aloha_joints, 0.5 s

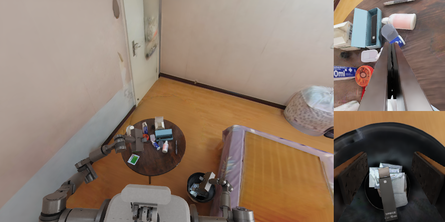R joints 111 -74 -82 -47 46 67 -91, 468 -368 316, 28 45 -85, 87 -49 3, 51. L joints -131 -80 147 -107 -31 77 17, 590 92 747, 41 -52 -75, -91 -18 -37, 0. Camera -114 -56 1858, 69 1 -72, 5 -100 3
[-2.280, -1.389, 2.562, -1.875, -0.549, 1.343, 0.298, 0.00, 1.942, -1.292, -1.424, -0.823, 0.806, 1.168, -1.583, 0.54]

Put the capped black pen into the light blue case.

[-2.279, -1.389, 2.562, -1.875, -0.549, 1.343, 0.298, 0.00, 2.102, -1.378, -1.477, -1.023, 0.603, 1.415, -1.164, 0.54]
